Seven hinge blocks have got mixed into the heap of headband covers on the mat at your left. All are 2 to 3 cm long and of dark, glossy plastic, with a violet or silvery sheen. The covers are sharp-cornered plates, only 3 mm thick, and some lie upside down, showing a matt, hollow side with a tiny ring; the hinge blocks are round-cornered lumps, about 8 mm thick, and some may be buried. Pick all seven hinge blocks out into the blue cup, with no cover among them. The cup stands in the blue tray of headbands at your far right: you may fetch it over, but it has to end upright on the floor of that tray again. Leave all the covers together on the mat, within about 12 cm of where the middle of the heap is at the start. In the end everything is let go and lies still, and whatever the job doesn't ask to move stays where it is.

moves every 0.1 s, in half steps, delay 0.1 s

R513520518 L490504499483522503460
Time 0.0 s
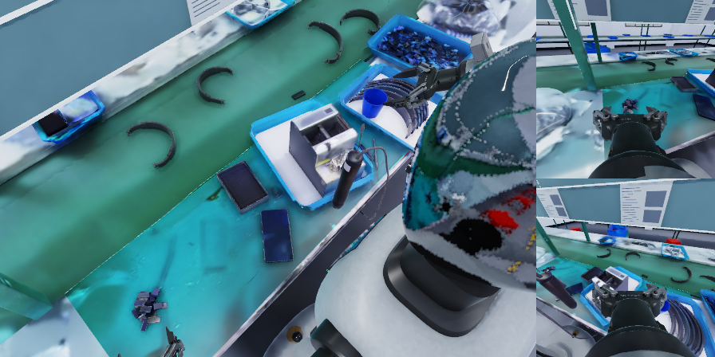C558 R573674425425557534541500591102e671640323 L432710281458556571586498552102e531662174

R526540536 L479508499466544506460
R539560552499502501500 L466508495459552511460
R545568557e503484537 L469510495459552511460e313404455
R549574561500502503500e502486544 L467510493461552509460e319392477
R550576563 L470512493461552509460
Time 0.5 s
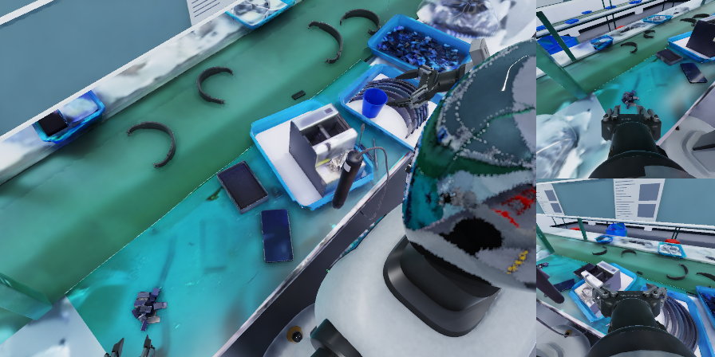C558 R581687438424555534540499592102e671639330 L427712282485577562599515505032e495648167

R550576563 L466512492459550511468
R549572564499502501500 L469508495461550509483
R550572563 L467508496461550509500
R550572563500502503500 L467508496461550509500
R540558550 L467508499462552508500
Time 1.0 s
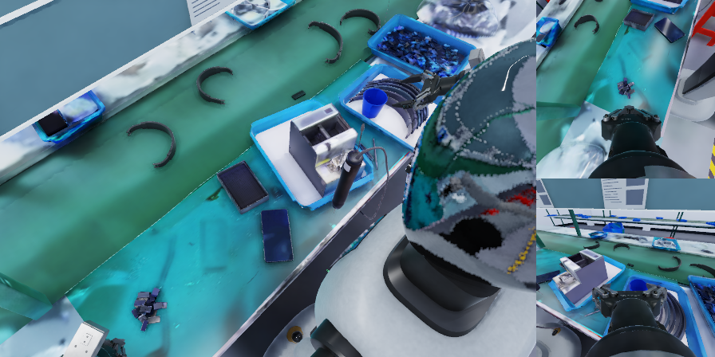C558 R593705453422553535540499591102e669640342 L420715280501595532587515453000e459630177

R535548539 L466508498462552508500
R517524522 L467508496461550509500
R506508508 L469508498461550509500
L482506499479530505500
L493502499494506500500
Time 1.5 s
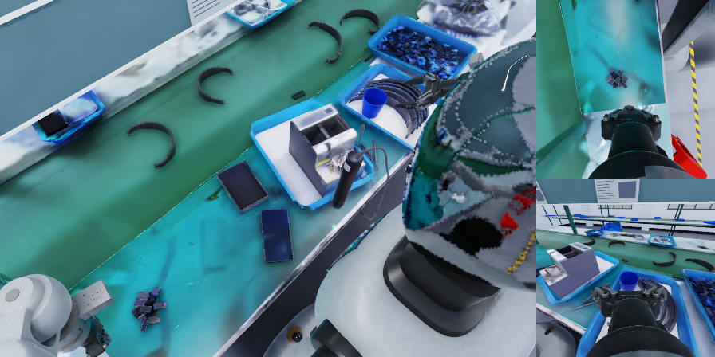C558 R597711458423553535541500591102e668641349 L413717281501600501559500419000e438621196

L500502494
hold
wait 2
R480524512 L503534520
R461548523 L503566540
R451558525 L505576541
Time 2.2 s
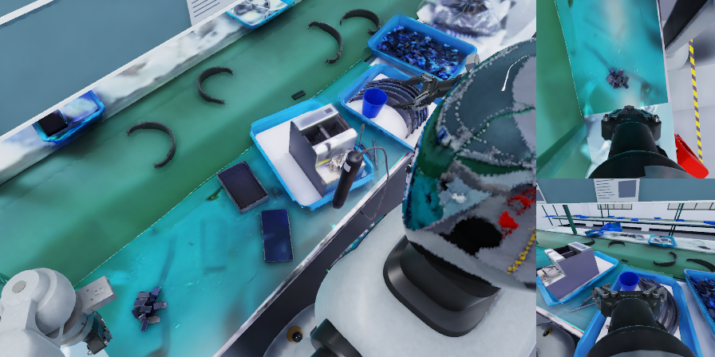C558 R593715461423553535541500591102e666642353 L414723285501600501559500420000e435620201

R451558525 L502570538
R455548523 L499554530
R461540520 L499538521
R471528516 L496518510
R479522510 L499506501
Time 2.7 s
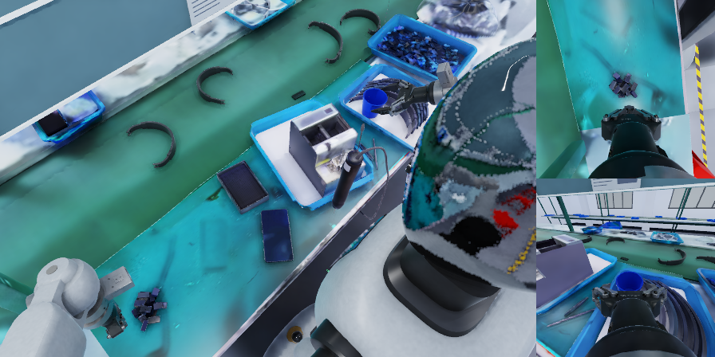C558 R582726466423553535541500591102e662643364 L414735291501600500559499420000e429620212

R490510507
R497504503
hold
hold
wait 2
R501500501500502500460 L500512500501506501500
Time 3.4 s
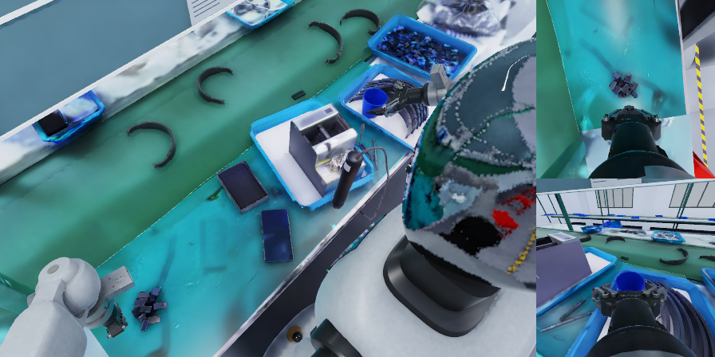C558 R580728467423553535541500591102e660643366 L414735291501600500559499420000e428620213

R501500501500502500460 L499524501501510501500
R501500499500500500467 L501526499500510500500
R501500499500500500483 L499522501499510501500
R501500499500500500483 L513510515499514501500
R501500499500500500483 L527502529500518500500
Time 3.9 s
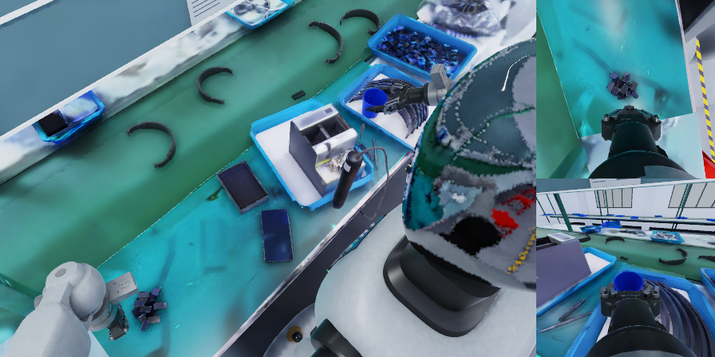C558 R580728467423553535542500591078e661643366 L414741292500600500552500414000e427620216

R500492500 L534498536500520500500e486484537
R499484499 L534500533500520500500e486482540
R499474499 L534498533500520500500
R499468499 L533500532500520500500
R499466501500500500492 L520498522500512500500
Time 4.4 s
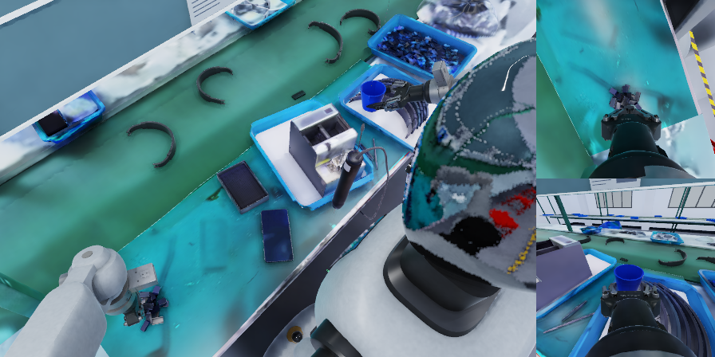C558 R580723467423553535542500591062e661642364 L423741301500600500536500407000e425618223

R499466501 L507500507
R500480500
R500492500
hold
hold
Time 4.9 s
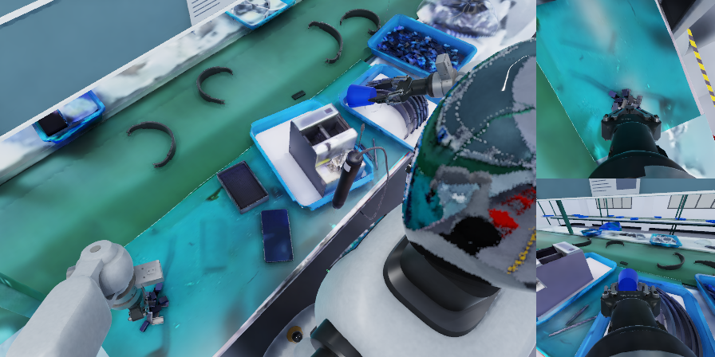C558 R580719467423553536542500591061e662642363 L424741301500600500535500406000e424618225

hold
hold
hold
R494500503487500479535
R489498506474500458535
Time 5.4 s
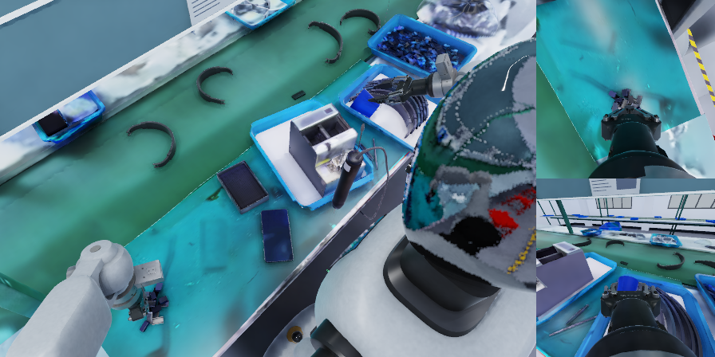C558 R582721466428560533543503590070e661639366 L424741301500600500535500406000e424618225

R473478513472496454525
R476484510471498452508
R482488510471498452500
R480488512471498452500
R485490516472500451500
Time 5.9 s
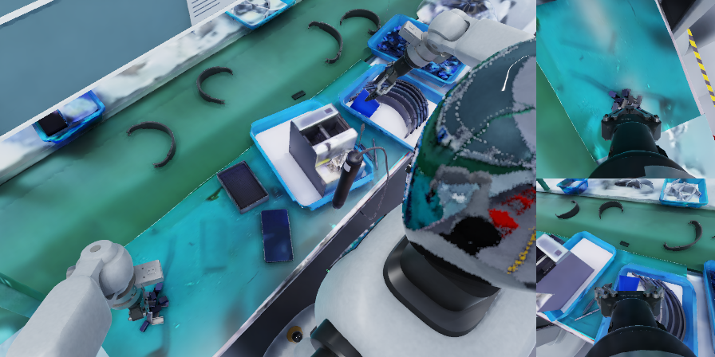C558 R577718468461592510544509589095e644622386 L424741301500600500535500406000e424618225

R488492516471500450500
R516486521467504437500e236308617
R526466542471502427500e185360598
R519470546473498430500e187466564
R506488534474496438500
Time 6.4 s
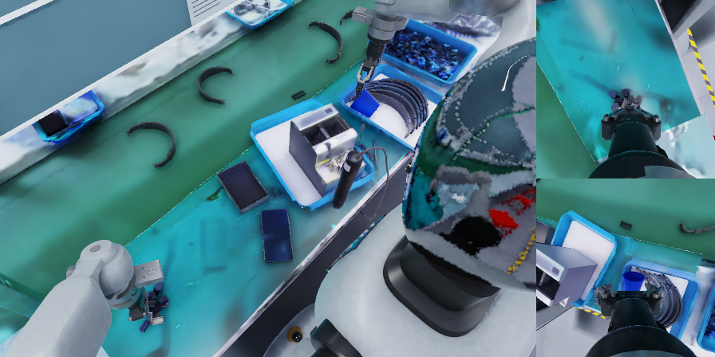C558 R572716468503598479550517585095e600599408 L424741302500600500535500406000e424618225

R512500525488498463500
R506502525504498487500
R507496510
hold
hold
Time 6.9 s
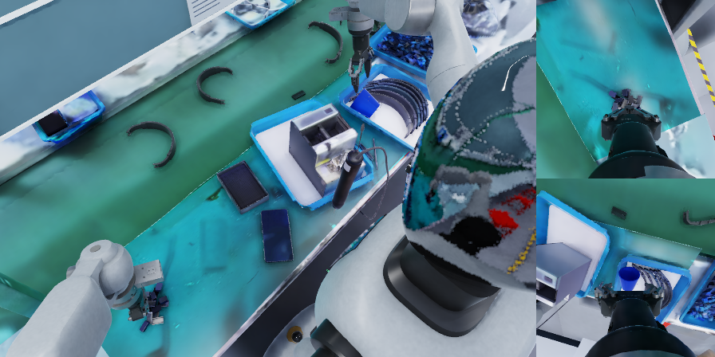C558 R574716471519595474551513585095e574608412 L424741302500600500535500406000e424618225

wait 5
R500522497500504500494
R503544491500508500494
R513556487499508496495
R515556487497508497500
R514548488
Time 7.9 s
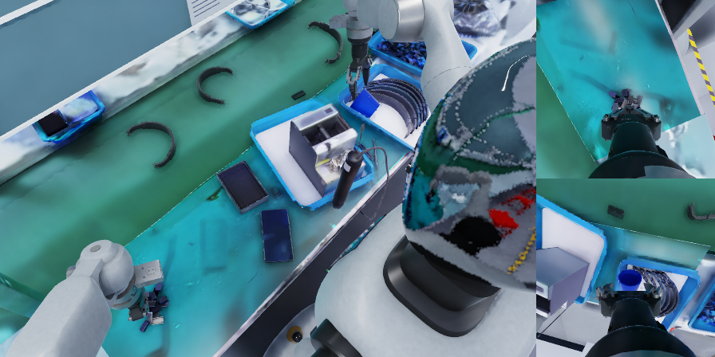C558 R573725469517595473556514582089e571612412 L424741302500600500535500406000e424618225

R513540490
R505530489e482514499
R504524490e477512498
R514512497
R507504498
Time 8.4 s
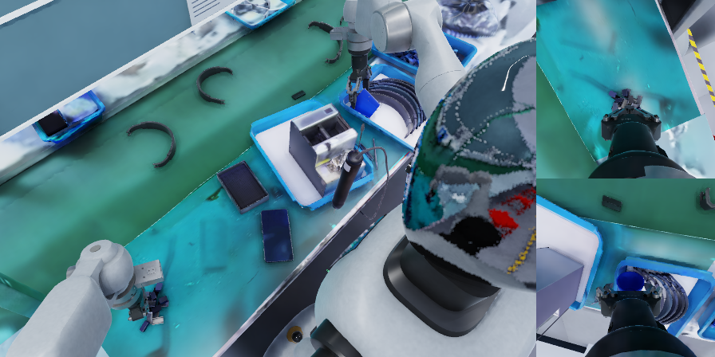C558 R575732467517595472557513581089e569616412 L424741302500600500535500406000e424618225

hold
hold
hold
R501502499500500500470
R501502499500500500470
R499500499500500500479
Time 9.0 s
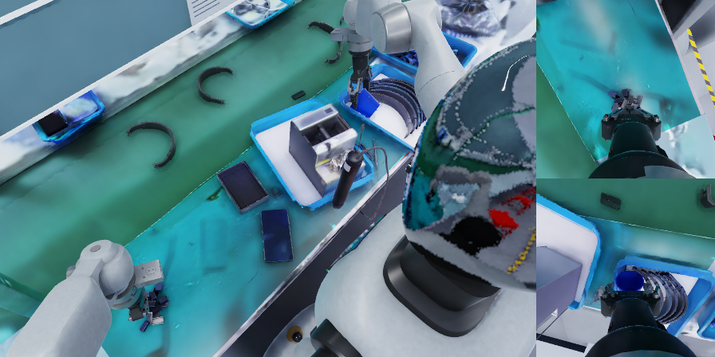C558 R576732467517595473557513581074e569616412 L424741302500600500535500406000e424618225

R499500499500500500487
R499500499500500500487
R499500499500500500487
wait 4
R500486500
R500470500
R500448503
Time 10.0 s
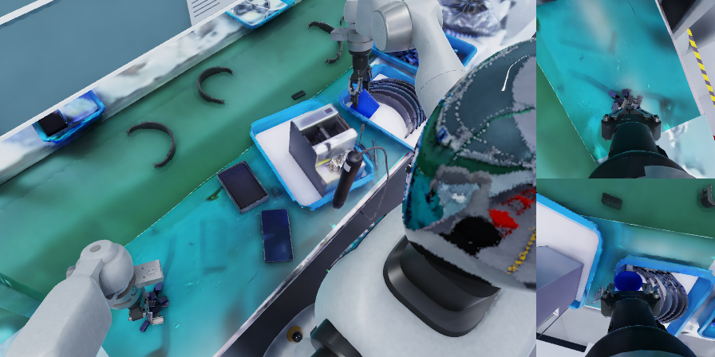C558 R575730467517595472557514581074e570611411 L424741302500600500535500406000e424618225

R503436503
R501450504513498515490e515414484
R501468504523498531490e549388478
R510474490523500536490
R504480487525500543490
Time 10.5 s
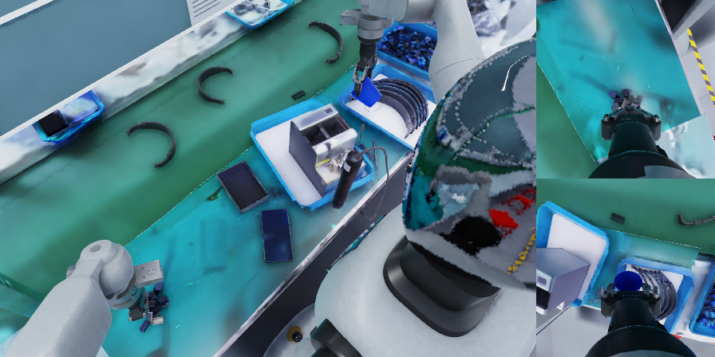C558 R575719470500599487553511584074e579594407 L424741302500600500535500406000e424618225

R498482487526498545490
R498482487525498543490
R497482489525500543490
R500482492528500543490
R500482492528498543490
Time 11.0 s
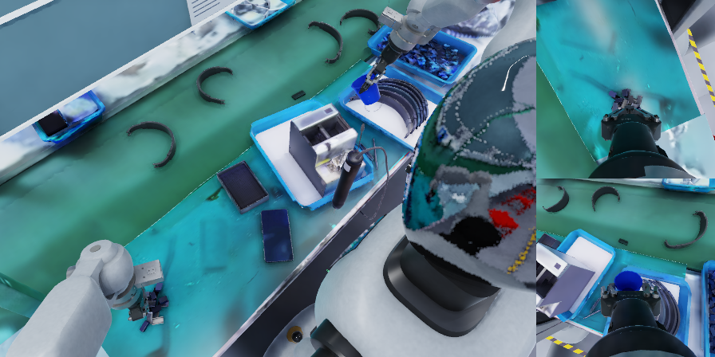C558 R573713469461591512546508588074e607582399 L424741302500600500535500406000e424618225

R501482493526498542490
R501482496526498542490
R501484496528498543490e592546475
R503486497528498543490e586558477
R503484497526500542490
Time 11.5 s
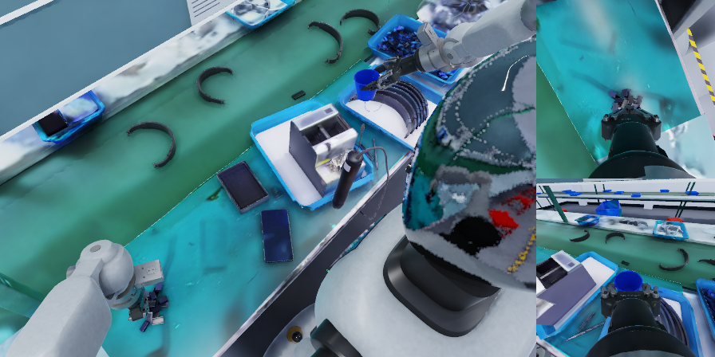C558 R572708469428562531542502591074e629587392 L424741302500600500535500406000e424618225

R506492500516500524490
R506502500503500506490
R500496506
hold
hold
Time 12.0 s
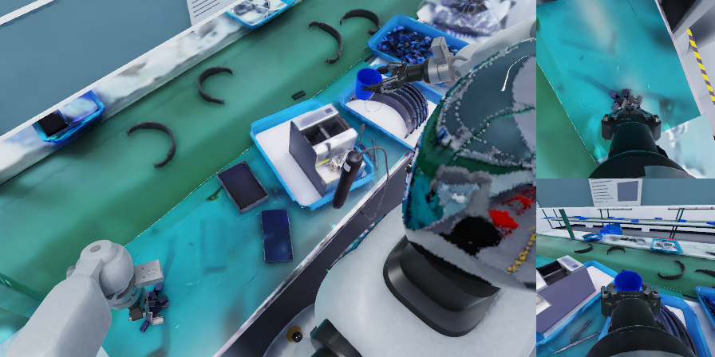C558 R573707469423553535542501591074e636593391 L424741302500600500535500406000e424618225

hold
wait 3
R490480490500494500490 L507500507500506500500
R480458481500488500490 L513500513500512500500
R461426471501478499490 L514500503500514500500
R450406460500470500490e498450473 L511500489500512500500
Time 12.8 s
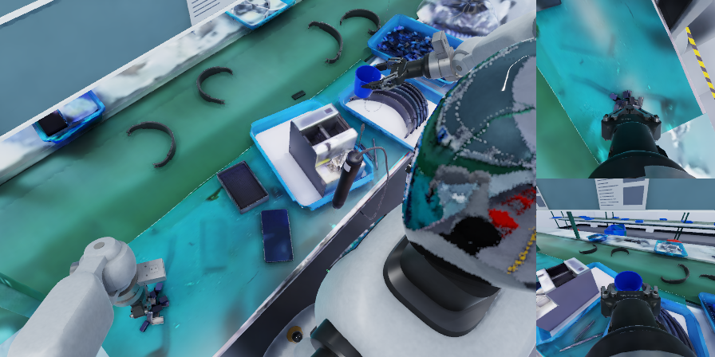C558 R569699465420553527532501595074e635589389 L425741303500600500528500404000e424618226

R431402450501468501490e502454469 L501500479499512499500
R414406445503468503490 L490500476499512499500
R397428431501464501490 L476500490500512500500
R390448427500462500490 L467502502500512500500
R384472421500466500490 L476500522501512501500
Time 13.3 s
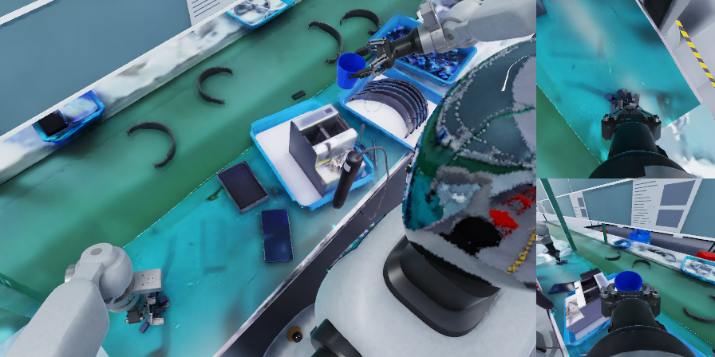C558 R547678449415553501501500600074e632580386 L423741301501600500517500401000e424617225

R381486424500470500490e486510517 L488500536500512503500
R380498417497470500490e485520524 L515500534500514500500
R380496417500470503490 L533500526500512500500
R387504410499470501490 L545502496500512500500
R392508404497470500490 L551500474500514500500
